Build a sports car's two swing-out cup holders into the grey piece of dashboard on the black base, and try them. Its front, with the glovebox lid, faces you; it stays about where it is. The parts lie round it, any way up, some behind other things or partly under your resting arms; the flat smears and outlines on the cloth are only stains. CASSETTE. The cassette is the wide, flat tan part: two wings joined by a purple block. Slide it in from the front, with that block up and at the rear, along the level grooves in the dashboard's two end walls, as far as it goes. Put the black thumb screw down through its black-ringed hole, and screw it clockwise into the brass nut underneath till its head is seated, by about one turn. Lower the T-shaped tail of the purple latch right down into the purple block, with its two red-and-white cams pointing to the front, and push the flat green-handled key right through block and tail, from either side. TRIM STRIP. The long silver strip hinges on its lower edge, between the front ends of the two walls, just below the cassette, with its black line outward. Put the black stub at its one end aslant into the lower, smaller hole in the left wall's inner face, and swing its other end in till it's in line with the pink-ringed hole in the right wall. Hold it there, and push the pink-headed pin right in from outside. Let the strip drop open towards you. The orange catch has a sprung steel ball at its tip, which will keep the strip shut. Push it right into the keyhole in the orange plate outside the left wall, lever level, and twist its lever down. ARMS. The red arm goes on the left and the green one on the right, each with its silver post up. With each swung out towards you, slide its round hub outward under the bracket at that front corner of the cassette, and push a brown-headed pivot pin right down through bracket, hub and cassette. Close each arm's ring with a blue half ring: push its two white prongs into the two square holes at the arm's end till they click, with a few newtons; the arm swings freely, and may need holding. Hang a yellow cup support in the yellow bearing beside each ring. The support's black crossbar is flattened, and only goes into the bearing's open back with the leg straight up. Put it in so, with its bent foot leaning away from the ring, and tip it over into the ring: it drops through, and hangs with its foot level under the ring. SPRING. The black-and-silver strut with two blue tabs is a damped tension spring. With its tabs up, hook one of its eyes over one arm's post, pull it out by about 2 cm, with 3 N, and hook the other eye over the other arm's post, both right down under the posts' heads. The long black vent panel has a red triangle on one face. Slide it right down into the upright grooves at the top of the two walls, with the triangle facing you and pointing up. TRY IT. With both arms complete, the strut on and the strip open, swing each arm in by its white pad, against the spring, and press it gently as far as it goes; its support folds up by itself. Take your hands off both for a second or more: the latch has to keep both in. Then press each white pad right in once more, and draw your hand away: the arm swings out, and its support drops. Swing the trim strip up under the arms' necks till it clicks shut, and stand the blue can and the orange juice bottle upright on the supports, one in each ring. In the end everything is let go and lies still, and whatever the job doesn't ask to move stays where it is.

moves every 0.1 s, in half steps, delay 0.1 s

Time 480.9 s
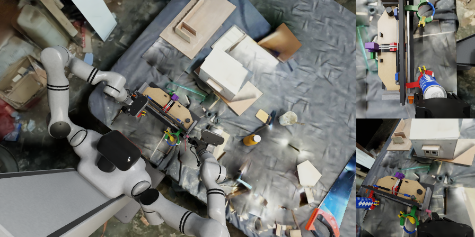C580 R521787274486589544590530469000e529687193 L442794314500600500437500422053e398691335

L498504501
L498504501
L500504500
L500504500
L498504501
L498504501
L498504501
L498504501
L498504501
L498504501
L498504501
L498504501500500500514
L498504501500500500512
L498504501500498500510
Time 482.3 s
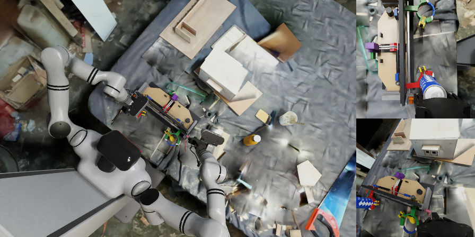C580 R521787274486589544590530469000e529687193 L442794314500600500437500422057e398691335

hold
hold
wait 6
L500476500
L500452500
R521500499493486493540 L503440501
